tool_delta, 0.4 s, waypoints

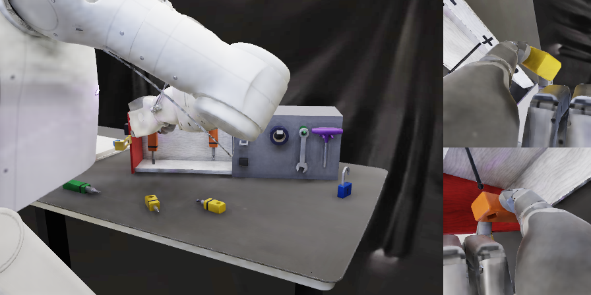R -177 269 1039, 1 37 93, 100 8 -5, 21, tips -42 -85 195, -40 -113 194, -23 -77 97, -3 -80 91, 15 -86 82. L -80 129 1143, 0 68 73, 100 -7 6, 22, tips -41 84 196, -41 114 196, -20 77 100, 0 78 93, 19 82 85. Camera 397, 0 29 96, 100 0 0

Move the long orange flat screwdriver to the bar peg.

R502500506500500500479m500500500l500500500 L500500500500500500478t500500500i500500500
